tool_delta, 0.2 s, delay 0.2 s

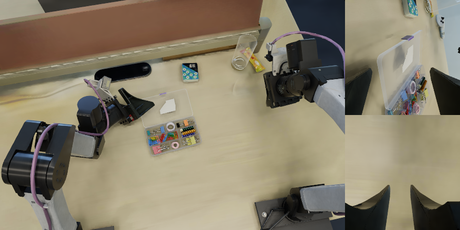R 304 756 359, -11 91 39, 96 1 26, 30. L -94 818 368, 67 27 69, 51 -85 -16, 86. Camera 868, 0 92 38, 100 0 0

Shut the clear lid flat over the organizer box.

R500500500500500500501 L511515515500504500501
